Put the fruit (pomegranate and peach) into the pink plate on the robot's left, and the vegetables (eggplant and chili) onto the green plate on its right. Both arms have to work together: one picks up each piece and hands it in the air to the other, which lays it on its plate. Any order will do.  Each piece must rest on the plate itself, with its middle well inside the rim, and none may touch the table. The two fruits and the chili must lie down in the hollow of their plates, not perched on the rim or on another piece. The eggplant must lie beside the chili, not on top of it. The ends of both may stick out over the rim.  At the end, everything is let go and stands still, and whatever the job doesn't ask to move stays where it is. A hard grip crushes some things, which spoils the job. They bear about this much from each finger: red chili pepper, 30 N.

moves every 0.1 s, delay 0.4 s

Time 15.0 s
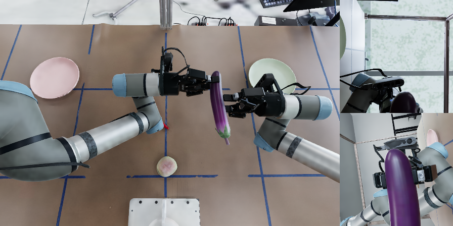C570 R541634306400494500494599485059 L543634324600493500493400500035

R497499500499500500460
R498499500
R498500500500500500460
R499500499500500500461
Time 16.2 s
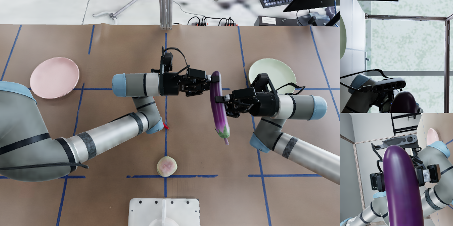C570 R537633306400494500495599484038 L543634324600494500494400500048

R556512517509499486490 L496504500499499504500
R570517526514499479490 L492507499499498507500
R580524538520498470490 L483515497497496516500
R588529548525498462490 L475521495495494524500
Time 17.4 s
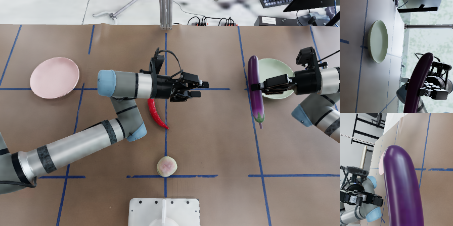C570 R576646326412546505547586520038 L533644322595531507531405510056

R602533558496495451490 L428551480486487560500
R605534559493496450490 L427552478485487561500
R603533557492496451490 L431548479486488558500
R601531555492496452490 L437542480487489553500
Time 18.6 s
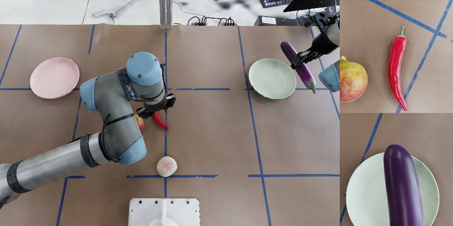C570 R636668364495600503594504535038 L494674312504600501590496544046

R501499501 L502500500
L503500500
L503500500
L502500500
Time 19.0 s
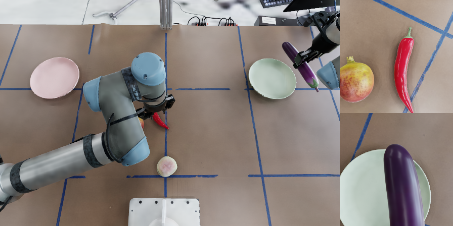C570 R639668365499600502594500535038 L493674311500600500589500545046

L502500500
L502499500
L502499500
L502499500
L502499500
L502499500
L503499500
L502500500
L502500500
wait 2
R499508503 L498509506
R498516507 L495517511
R495534513 L489536521
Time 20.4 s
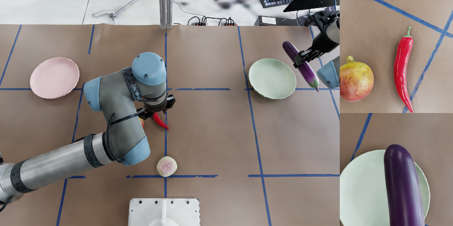C570 R639668365499600502594500535038 L493674311500600500590500544046

R492550519 L484552530
R491562520 L481565531
R491570520 L482572529
R493564514 L485565521
R494557509 L489557514
R496542505 L492542508
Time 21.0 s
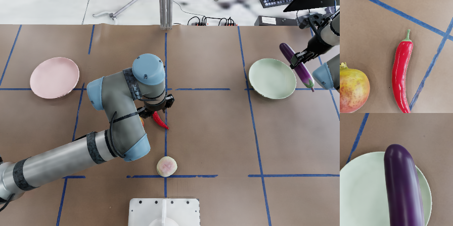C570 R639675368499600502594500535038 L492681315500600500590500544046

R497530502 L495530503
R498519501 L497519501
R498511500 L498511500
R498506500500500500514 L499506500501500500481
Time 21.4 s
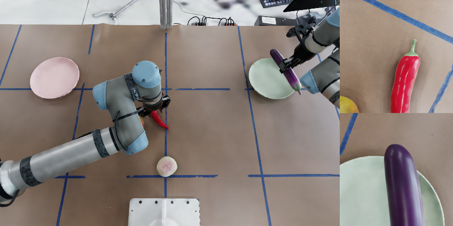C570 R637690372499600502594500535038 L489697321500600500590500544046

R498503499500500500514 L499503500501500500481
R498501499500500500514 L499502500501500500481
R499501499500500500514 L498502500
R499501499500500500514 L498502500
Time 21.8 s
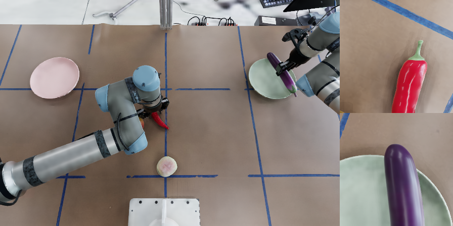C570 R637695373499600502594500535038 L488702321500600500590500544046

L498501499
hold
hold
hold
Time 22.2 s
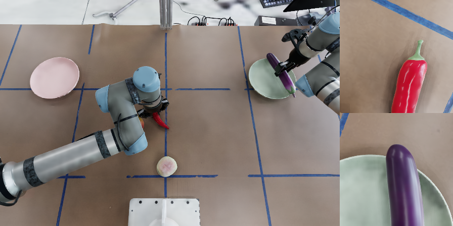C570 R637696373499600502594500534052 L488702321500600500590500544028

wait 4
R500493500 L500497500
R500487500 L500493500
R498472499501500501500 L503484501500501498500
R497457498502499502500 L505475501501501497500
R485443492507498510500 L514462503502503489500
R473432485511496517500 L522451504504504483500
R454426476519493529500 L536441504506507471500
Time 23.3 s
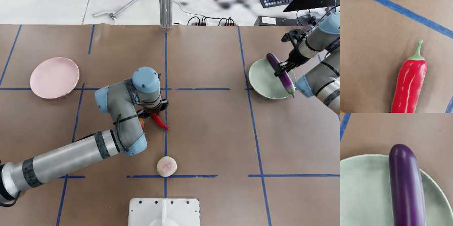C570 R636695372499600502594500535052 L488702321500600500590500544028

R438422467525491538500 L548434505509509462500
R426420460530489546500 L557428505510510455500
R418418454532488551500 L563425504512511450500
R415421450526490554500 L566422504512512447500
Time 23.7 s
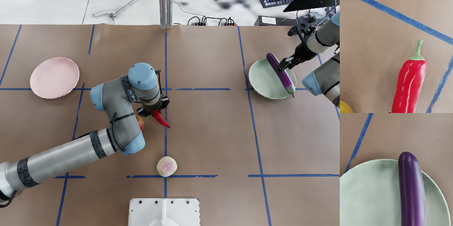C570 R633683371492599507593505536052 L491694321507600502590493542028

R411424445519490557500 L567421503512513445500
R409430442504491560500 L566421503512513444500
R408435439489491562500 L566420503513513444500
R407440438475490562500 L567418502513513444500
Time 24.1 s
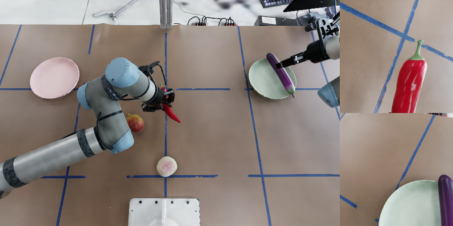C570 R617666364460588526585525546052 L504679322542591508585458533028

R407445438464488562500 L566418502513513444500
R413452441459487558500 L560424502512512448500
R418457444457486555500 L555431500511512452500
R432465454463488546500 L543444499508510461500
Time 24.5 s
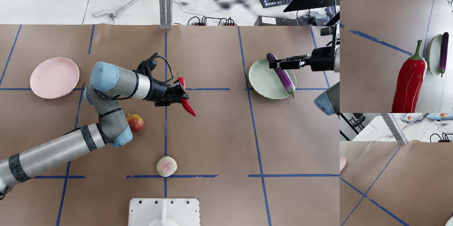C570 R597650353426560530565553554052 L521661323578562510559422519028

R446472463469489537500 L533455499507508470500
R466481476479492524500 L521469499504505480500
R480489486488495514500 L513480499503503488500
R490494493494498507500 L507488499501501493500
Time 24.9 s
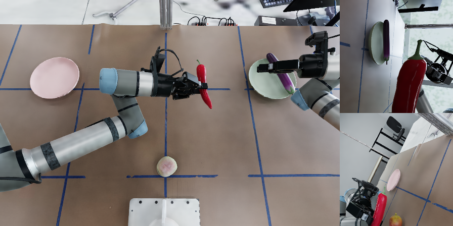C570 R577639340404525511527588538052 L536643325597522505522403506028

R495497497497499503500 L504493499501501496500
R497499499 L503496500
L502497500
L502498500
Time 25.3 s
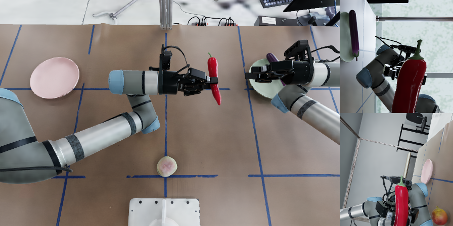C570 R567634333400503500503598520052 L542635324600503501503400501028

L501498500
L501498500
L501498500
L501498500
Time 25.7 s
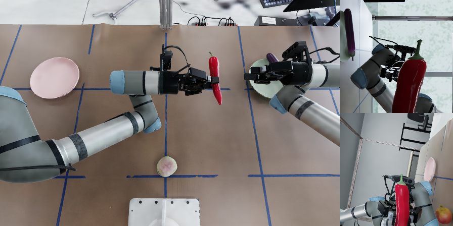C570 R566633332400501500501598518052 L543634324600500500500400500028

L501498500
L502498500
L501498500
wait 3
R492500500
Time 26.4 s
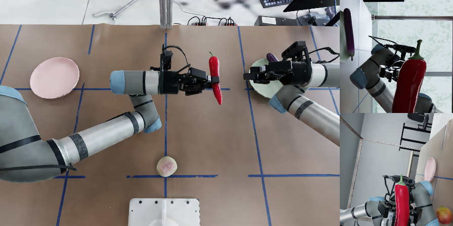C570 R566633332400501500501598518052 L543634324600500500500400500028

R484500499
R466500498
R449500497501500500500
R436500497
R428501497
R434500497
R442500498
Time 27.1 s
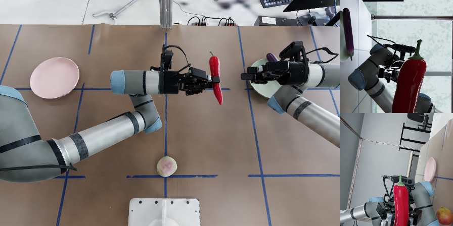C570 R562633332400501500501598518052 L543634324600500500500400500028

R457500498
R470500499
R481500499
R489499499
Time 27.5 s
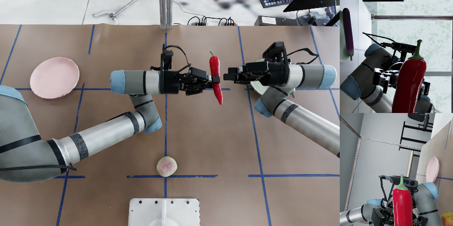C570 R547634332400501500501598518052 L543634324600500500500400500028

R494499499501500501478
R497499499501500501478
R498499499501500501478
hold
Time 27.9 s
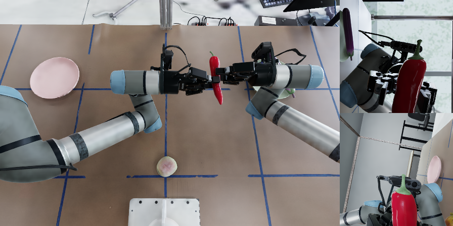C570 R539634331400501500501598519052 L543634324600500500500400500028

R499500500500500500488
hold
hold
hold
